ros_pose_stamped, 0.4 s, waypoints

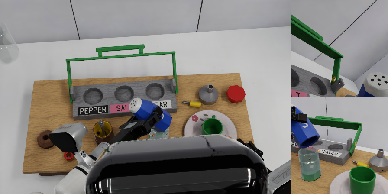R 278 -195 149, 80 40 -45, 46 -89 3, 60. L 352 -1 228, 72 -66 -21, -31 -59 75, 48. Camera -26 35 971, 50 -4 -87, -7 -100 0
right_pose: {position: {x: 0.2783, y: -0.1951, z: 0.1487}, orientation: {x: -0.825, y: -0.206, z: -0.514, w: 0.113}}
right_gripper: {position: 0.0598}
left_pose: {position: {x: 0.3516, y: -0.0007, z: 0.2281}, orientation: {x: 0.776, y: 0.052, z: 0.437, w: 0.452}}
left_gripper: {position: 0.0480}

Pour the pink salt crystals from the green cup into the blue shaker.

right_pose: {position: {x: 0.3187, y: -0.1720, z: 0.1337}, orientation: {x: -0.790, y: -0.184, z: -0.570, w: 0.131}}
right_gripper: {position: 0.0608}
left_pose: {position: {x: 0.3527, y: 0.0072, z: 0.2463}, orientation: {x: 0.711, y: 0.237, z: 0.312, w: 0.584}}
left_gripper: {position: 0.0036}
